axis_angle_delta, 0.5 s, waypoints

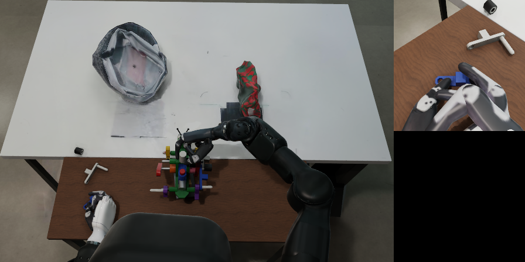R 451 19 163, -75 63 -19, 65 75 -8, 23, tips -74 90 151, -80 135 161, -83 101 130, -110 121 131, -96 103 84. L 368 294 18, 48 52 -71, 74 -67 2, 26, tips 65 98 154, 69 146 160, 74 111 130, 101 133 132, 88 112 84. Camera 28 -40 1102, 49 2 -87, 5 -100 1

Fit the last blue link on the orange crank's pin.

right position: 0.6 0.3 0.9; rotation: 0.69 -0.70 -0.15 1.4; gripper: 3.0; thumb: 0.0 0.0 0.0; index: 0.0 0.0 0.0; ring: 0.0 0.0 0.0
left rotation: 0.82 -0.25 -0.52 0.1; gripper: 3.2; thumb: 0.0 0.1 0.0; middle: 0.0 0.0 0.0
